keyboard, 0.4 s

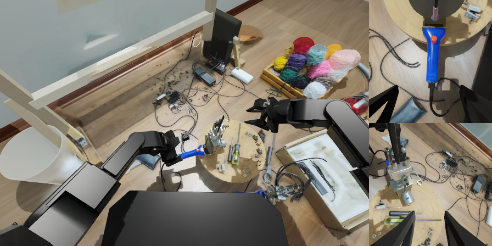R 226 498 314, -61 70 38, 24 -30 93, 40. L -35 669 251, 46 87 16, 30 1 -95, 86. Base. Camera 768, -1 87 50, 100 1 0

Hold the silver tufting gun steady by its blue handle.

R> a17 r4 s13 k1 q15 l4 x16 L> d26 f41 s2 k1 e2 x6
